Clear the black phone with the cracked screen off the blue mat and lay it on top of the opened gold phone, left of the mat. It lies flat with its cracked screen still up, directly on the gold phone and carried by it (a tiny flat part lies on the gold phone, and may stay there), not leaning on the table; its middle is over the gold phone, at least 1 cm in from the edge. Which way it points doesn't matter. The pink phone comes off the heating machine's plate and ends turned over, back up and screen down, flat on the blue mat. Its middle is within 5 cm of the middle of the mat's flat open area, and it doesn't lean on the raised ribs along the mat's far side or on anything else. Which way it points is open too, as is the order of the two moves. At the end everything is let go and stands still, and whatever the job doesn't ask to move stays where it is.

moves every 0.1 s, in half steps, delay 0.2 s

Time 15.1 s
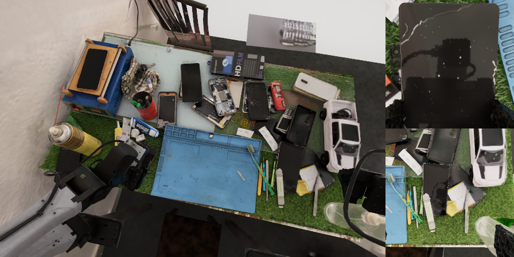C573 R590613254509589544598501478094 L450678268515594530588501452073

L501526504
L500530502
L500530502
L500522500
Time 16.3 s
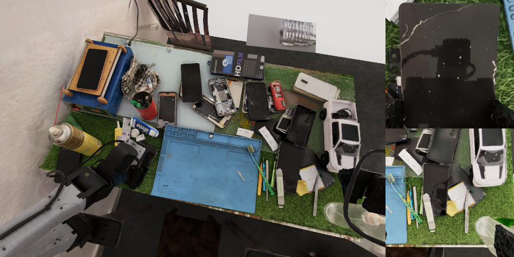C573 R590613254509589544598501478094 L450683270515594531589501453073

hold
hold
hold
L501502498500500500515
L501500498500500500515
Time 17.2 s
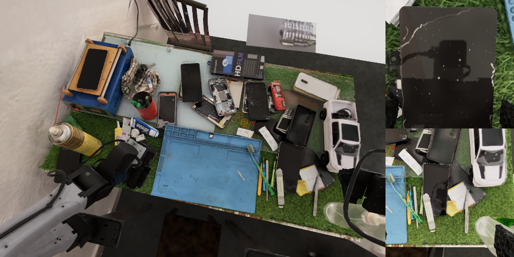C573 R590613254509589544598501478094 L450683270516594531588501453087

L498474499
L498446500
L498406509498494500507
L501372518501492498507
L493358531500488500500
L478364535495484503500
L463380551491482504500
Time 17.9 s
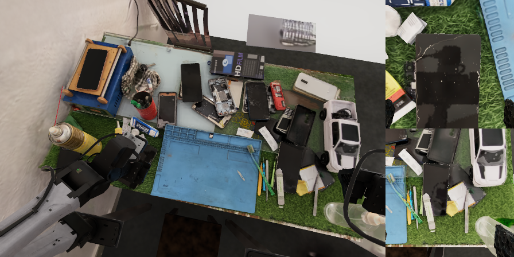C573 R590613254509589544598501478094 L452666275517592534589501454093

L457400565487482507500
L456436563484488508500
L464456559485494508500
L468468554487496505500
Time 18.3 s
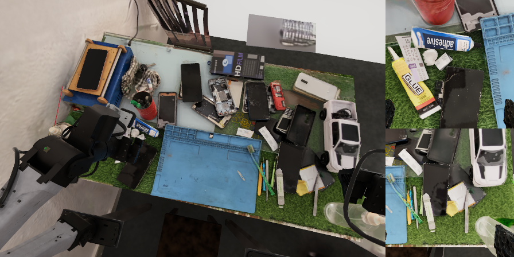C573 R590613254509589544598501478094 L449649287514592538594500465093

L478476535491500504500
L480474542492498502500
L478472551494498501500
L475468571494496501500
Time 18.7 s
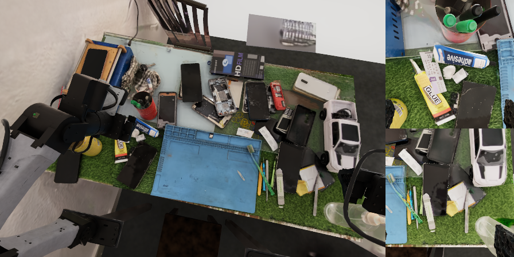C573 R590613254509589544598501478094 L445644297510593535595501469093

L478476551
L479478547494498501500
L479478549494498501500
L476472568494494501500
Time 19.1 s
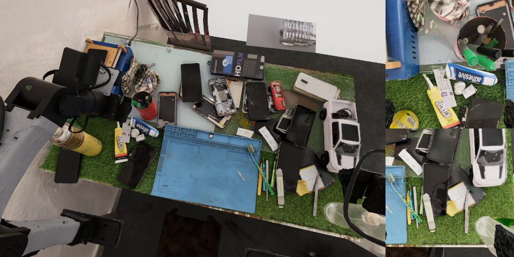C573 R590613254509589544598501478094 L441640309509593535596501472093

L478480551494496501500
L473484546492496502500
L468486545492496500500
L463482563494494500500
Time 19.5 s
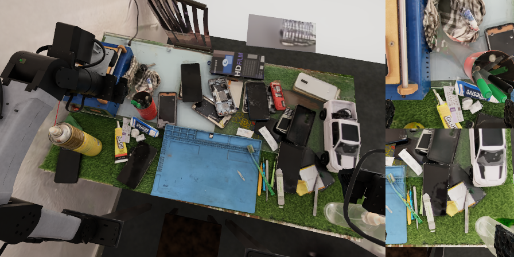C573 R590613254509589544598501478094 L439636320508593536597501476093

L468490543492496500500
L457502532490496501500
L446512524490496501500
L431514536492494500500
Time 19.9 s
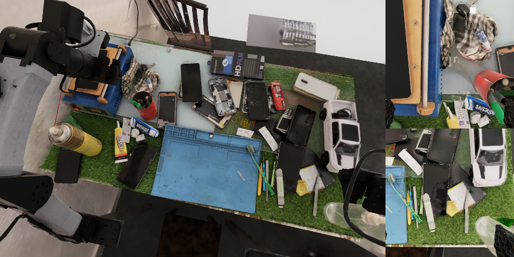C573 R590613254509589544598501478094 L434633331506593537598501480093

L446514524492496502500
L450518515492498500500
L457520501492500500500
L457520503494500500500
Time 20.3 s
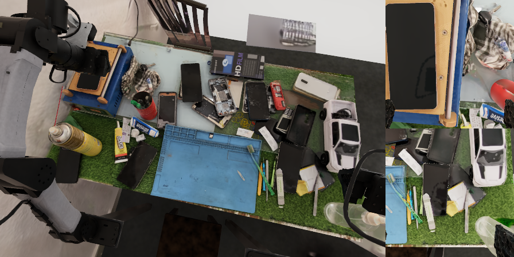C573 R590613254509589544598501478094 L424635337504593536599501485093

L454520506
L468522504
L478524504
L483526504496502499500
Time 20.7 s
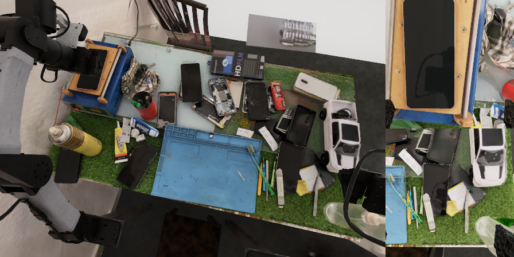C573 R590613254509589544598501478094 L416636338503594535599502487093

L481526505
L479524507
L479520507498500499500
L481520507
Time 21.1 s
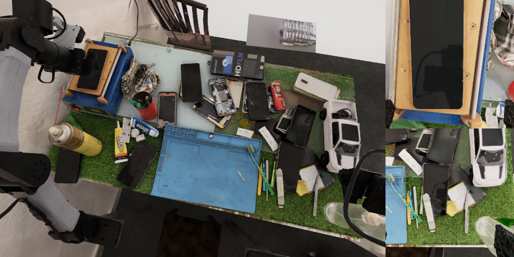C573 R590613254509589544598501478094 L414638338503594534599502487093

L483522506
L487522505
L491520506
L495518505
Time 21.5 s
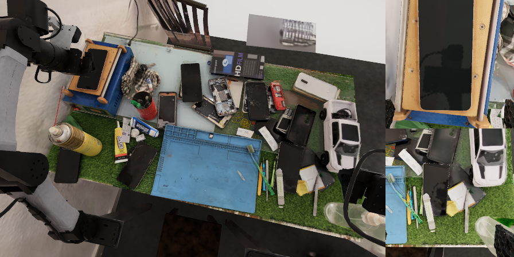C573 R590613254509589544598501478094 L412638338503594534599502488093

L497518505
L497518505
L497518505
L497516503
L499510502
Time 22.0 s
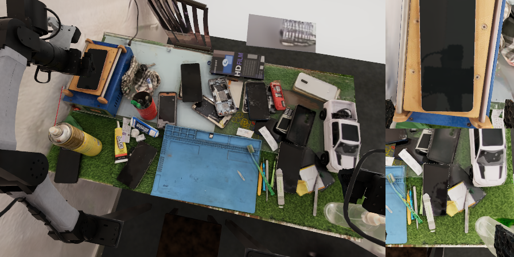C573 R590613254509589544598501478094 L411639338503594534599502487093

hold
hold
hold
hold
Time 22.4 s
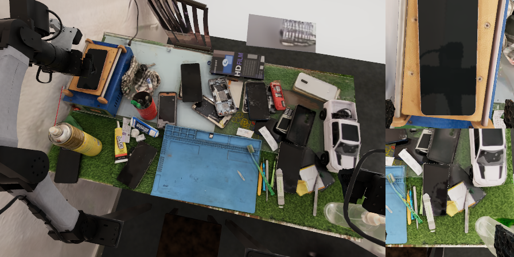C573 R590613254509589544598501478094 L411641339504594533599501487093

hold
L500522508
L500540515
L500544515
L499538519
L499532521
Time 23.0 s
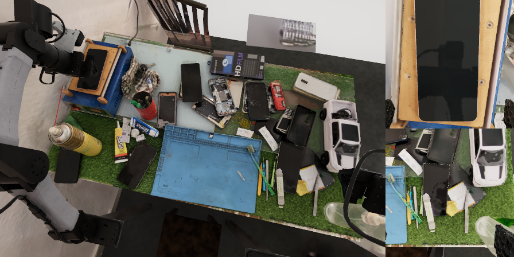C573 R590613254509589544598501478094 L411645339504595532599501487093

L499532519
L500532515
L500528515
L499518511
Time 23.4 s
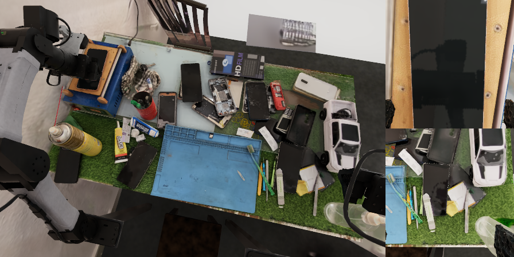C573 R590613254509589544598501478094 L411650342504595532599501487093

L500516508
L500518506
L500522506
L500524506
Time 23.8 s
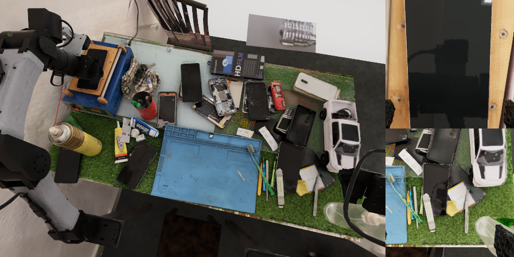C573 R590613254509589544598501478094 L411652343504594533599501487093

L500520506
L501514504
L500508502
L500506500
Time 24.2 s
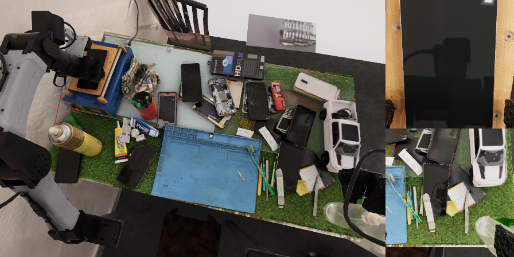C573 R590613254509589544598501478094 L411655344504594533599501486093

L500506498
L500506498
L500504498
hold
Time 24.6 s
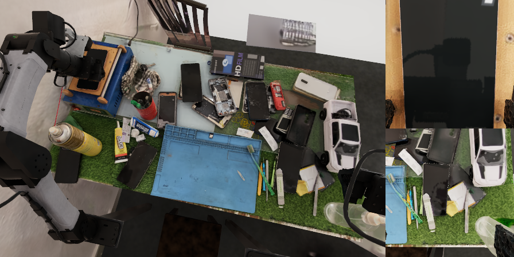C573 R590613254509589544598501478094 L411655344504594533599501486093

hold
L500502500500498500464
L500500500500498500464
L500500500500498500481
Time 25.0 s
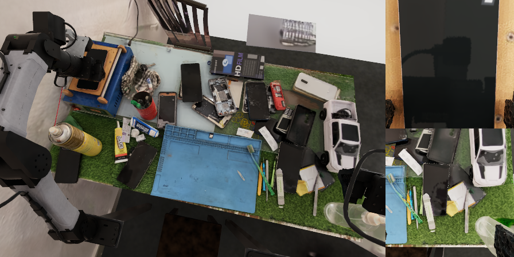C573 R590613254509589544598501478094 L411656344504594533599501486077

L500500498500498500485
L500500498500498500485
L500500500500498500485
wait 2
L500488500
L500474502
L501454504
L501434506
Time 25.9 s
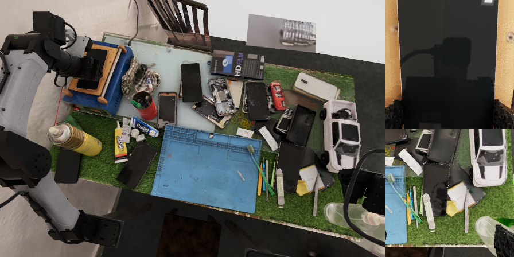C573 R590613254509589544598501478094 L411656344504594533599500487074

L501420506
L502414501
L502436493
L502462485
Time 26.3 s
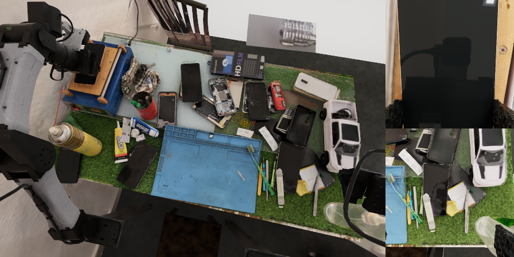C573 R590613254509589544598501478094 L411649347504594534599500488074

L503482481
L503484487
L502478493
L501476498
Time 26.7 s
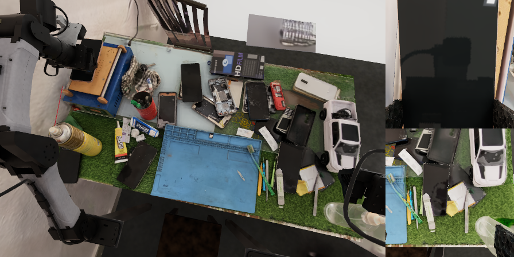C573 R590613254509589544598501478094 L411646346504595531599500488074

L502480500
L500484500
L500486502
L500488502
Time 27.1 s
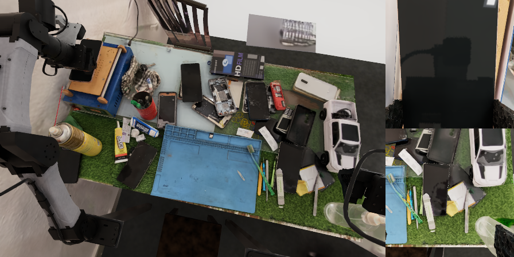C573 R590613254509589544598501478094 L411645345504595531599500488074

L500492502
L500496500
L500496500
L500496500
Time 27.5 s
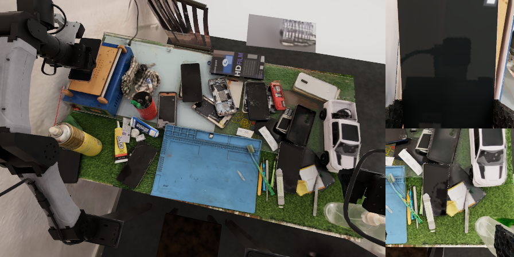C573 R590613254509589544598501478094 L411644346504595532599500488074

L500496500
L500496500
L500496500
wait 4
R480504511503496512500 L521484486501502489490
R458508521508494525500 L543472474501504479490
R441510529511490534500 L567458462502508468490
R432514534512490540500 L584444458506508459490
R437508535514490538500 L585444460506508459490
R437508537516492539500 L588448465507508455490
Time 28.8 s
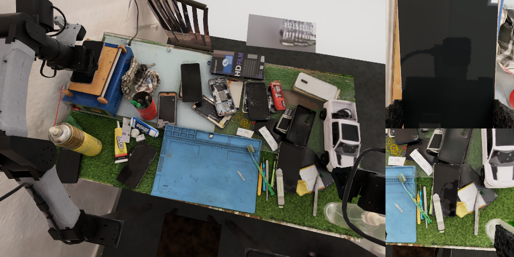C573 R585615256498589546598512482094 L416641340512594530599492486074

R436504539516492539500 L589454469506508453490
R437502537516492537500 L587462467503508454490
R435498537518490539500 L592460466505508453490
R433498538519490541500 L596456465506508451490
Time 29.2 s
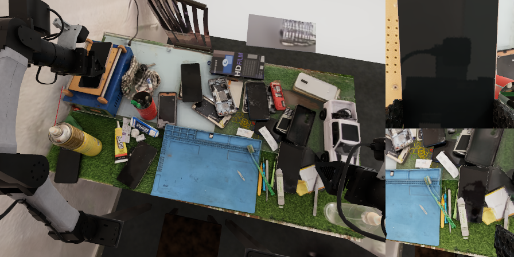C573 R578617260483586549595527485094 L425636334527591531596477483074

R437498535518490539500 L594456465506508451490
R434492533520490538500 L597454467508508450490
R432490534521490540500 L599456468507510449490
R436488533520492538500 L595460469506510451490
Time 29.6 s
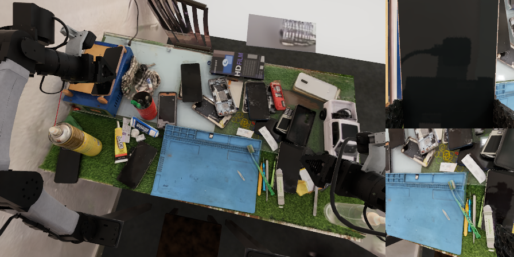C573 R570620265468579551590543490094 L436632327544585529590460481074

R434486533520490538500 L597460469507510449490
R435486535523490540500 L599460468507510447490
R438484532522490538500 L595460467507510449490
R438484532523490540500 L597458469509510448490
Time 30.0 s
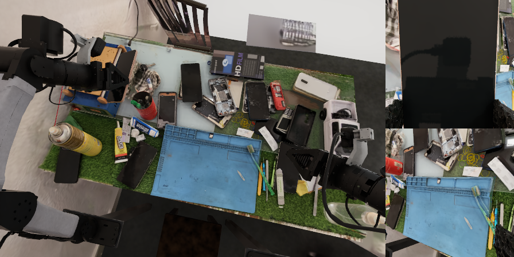C573 R561623270452569554581559496094 L450630320561574528579443479074

R436480533523490540500 L599460468509510446490
R438480530522490538500 L593460470509512448490
R438478532525488539500 L596460471509512446490
R441476534525488541500 L596460471511512446490
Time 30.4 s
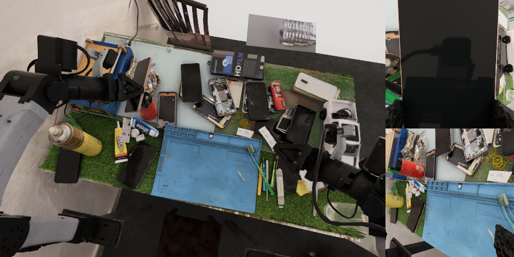C573 R553626274440557555570572502094 L463630312574562526567429478074

R444474531525488539500 L591462470511512448490
R442474531525488539500 L593460468513512447490
R441474534525488539500 L591458470515512445490
R444478531524488537500 L586456472515512447490
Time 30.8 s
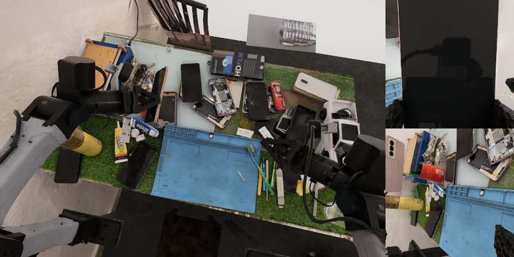C573 R546628278430543557556582508094 L475632306585547524552418477074

R445480535522488538500 L587456469517514446490
R447484536523488540500 L587454469519514446490
R449484534522486538500 L583454468520512447490
R450480529522486536500 L577460470518512450490
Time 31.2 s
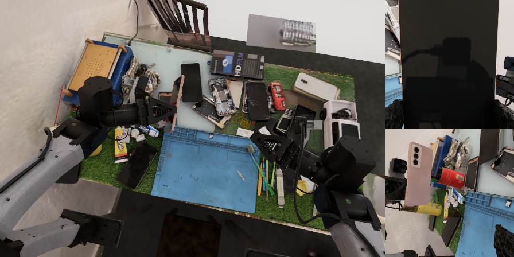C573 R539630282423528557543589514094 L486634300592532522536410477074

R455472526525488533500 L569470478515510455490
R457472519524488531500 L558482485512506460490
R464474513523490525500 L547484490511502464490
R475472506520492520500 L531480498511500472490
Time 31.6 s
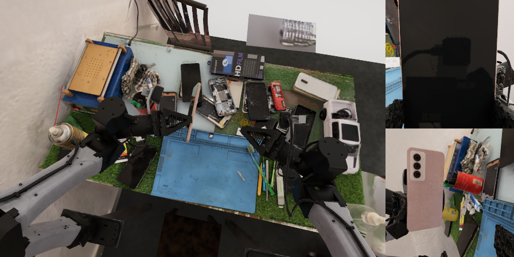C573 R531633288417511554525595520094 L499633293598510515514405473074

R478472502519492516500 L523480500512498476490
R480480501516494514500 L519484501511498479490
R478492502512494514500 L520494499510498481490
R480498501509494512500 L520504497506498484490
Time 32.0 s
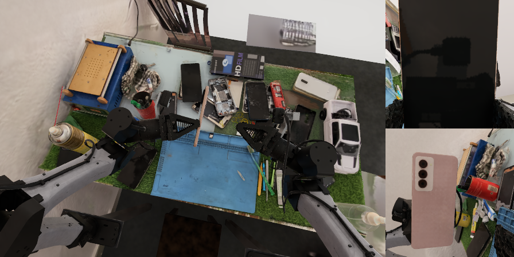C573 R528631290415500553517595527094 L503631291599500514504405470074

R482496501509494512500 L518504499507498486490
R484496500509496512500 L516502500507498486490
R484496502509496512500 L516502500507496486490
R488494501508498508500 L511502501505496488490
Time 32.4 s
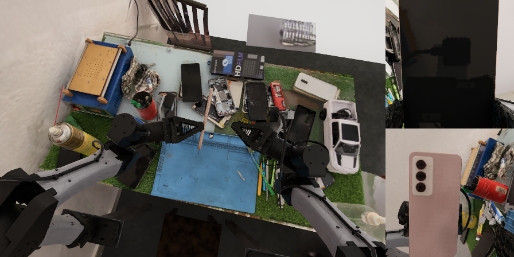C573 R526632291414495550512595529094 L506631289599496513500405470074

R492492500506500507500 L507502504506496490490
R496488499507500504500 L502502508504496493490
R496490501505502503500 L502506508504496493490
R496494501 L502508508503496495490
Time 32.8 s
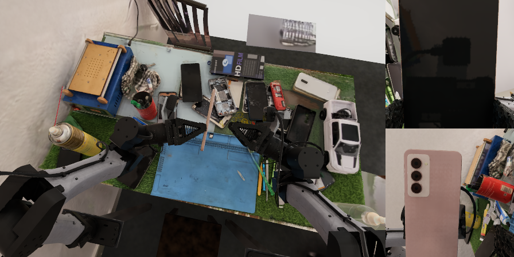C573 R524632291413492549508595530094 L508631288599492512496405469074

R497496503 L502508508503496495490
R499496502 L501506506503496495490
L500498502505498495490
L500494500
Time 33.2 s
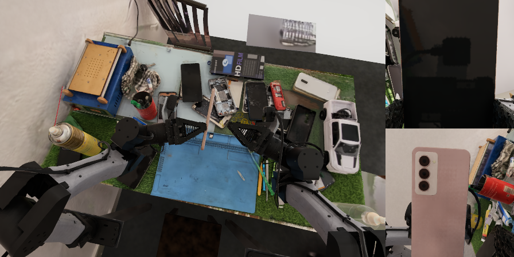C573 R524631291413490548507595532094 L508632289599491514496405469074

R500504502 L500494500
R500504502
R500504500
L500504500
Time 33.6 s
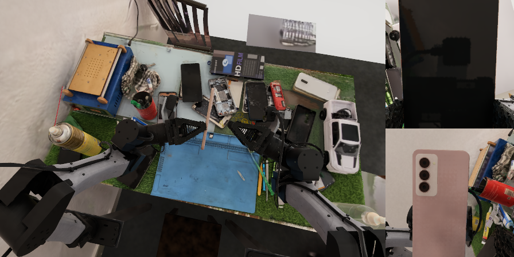C573 R524631291414490549507594532094 L508631289598488514494406467074

L500504500
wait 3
R476494510
R458488521498498499500
R458486523
R465482532
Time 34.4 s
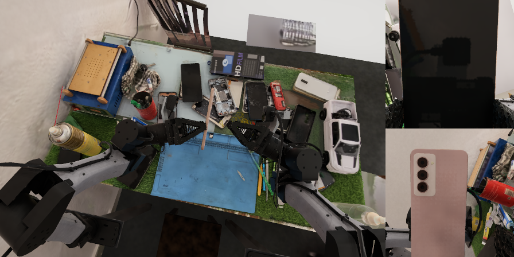C573 R522631291413490549507595532094 L508631289598488514494406467074

R474486536
R474488536501504496500
R475490531500502494500
R481488530500502494500
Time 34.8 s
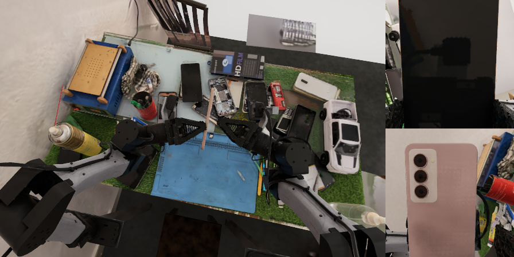C573 R516629293412490547505595530094 L508631289598488514494406467074

R489490523503502495500
R489492521
R488494519
R485490520
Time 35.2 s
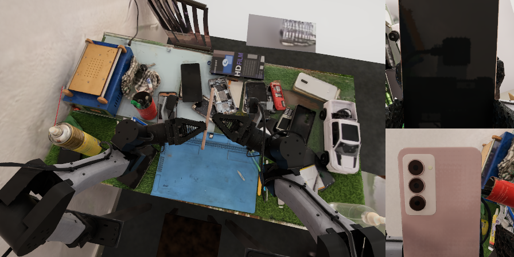C573 R513629295412491547507595529094 L508631289598488514494406467074

R483486521505502497500
R487484520505502497500
R492486518505502497500
R498488515505502497500
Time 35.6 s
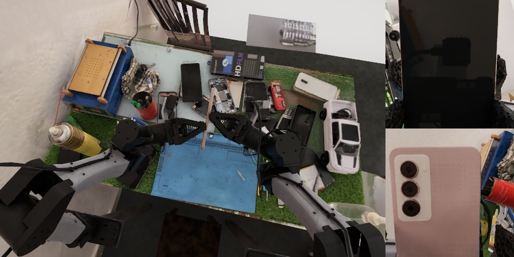C573 R510629297412492548507596529094 L508632289598489514494406467074

R500490515505502497500
R499490513505502497500
R499488513505502497500
R499490511
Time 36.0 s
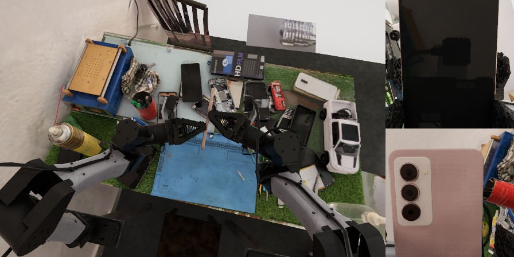C573 R510629297413492548507596529094 L508632290598489514494406467074

R500494506
hold
hold
hold
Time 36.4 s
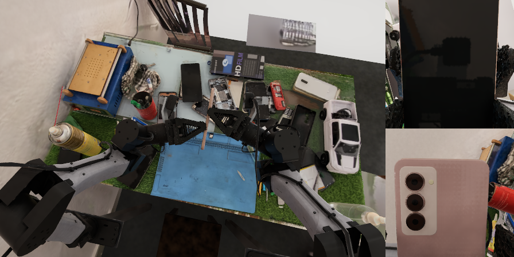C573 R510628299413492549509595530094 L508632290598489514494406467074

hold
hold
R500498500500498502464
R500498500500498502464
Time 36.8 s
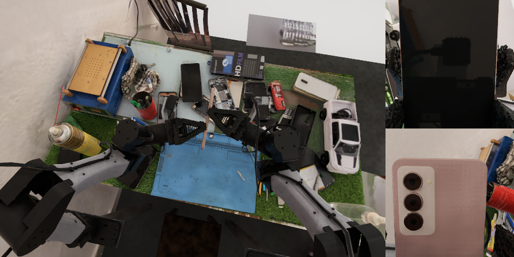C573 R510628299413493549509595530094 L508632290598489514494406467074

R500498500500498502481
R500496498502498501485
R500496498502498501485
R500496498502498501485
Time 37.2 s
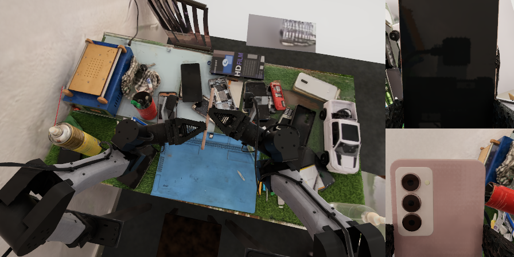C573 R510628299413493549509595530074 L508632290598489514494406467074

R500496498
R500494498
R500494498 L502498500500500500519
R500494498 L500498500500500500519
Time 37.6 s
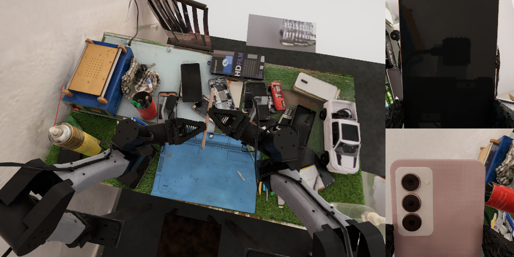C573 R510628299413493549508595529074 L508632290598489514494406468074

R500492498 L500498500500500500514
R501488496
R501484496
R501484496
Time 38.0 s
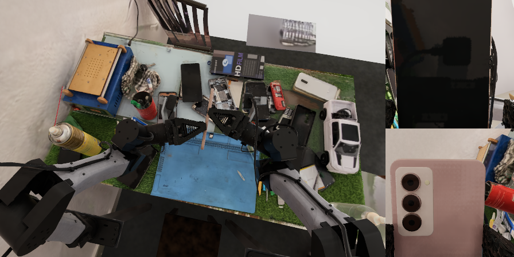C573 R510630299413493549509595529074 L508632290598489514494406468091

R513492484508494492490 L481498497
R524500471512488481490 L461498493
R530508457517480469490 L441488488
R537514449519476462490 L424468486
